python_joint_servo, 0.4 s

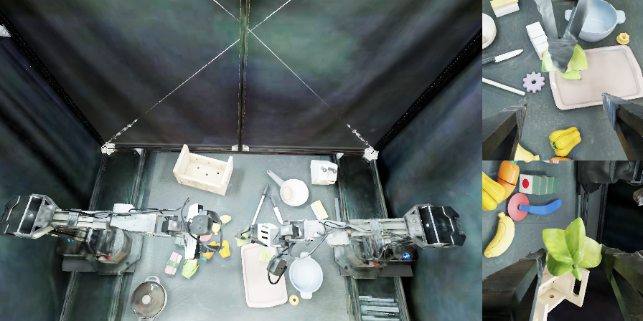R joints -1 -14 29 1 19 -90, 2 -12 237, 0 81 -58, 0 58 81, 43. L joints -1 -21 29 2 28 -4, -1 53 268, 0 -81 -59, -100 -1 1, 58. Camera -171 6 1130, 44 -1 -90, 2 -100 2
right.servo_j([-0.012, -0.236, 0.512, 0.018, 0.328, -1.579])
right.gripper.move(0.043)
left.servo_j([-0.023, -0.370, 0.502, 0.039, 0.480, -0.063])
left.gripper.move(0.058)

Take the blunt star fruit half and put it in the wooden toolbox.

right.servo_j([-0.014, -0.236, 0.512, 0.023, 0.328, -1.584])
right.gripper.move(0.026)
left.servo_j([-0.027, -0.332, 0.484, 0.052, 0.462, -0.081])
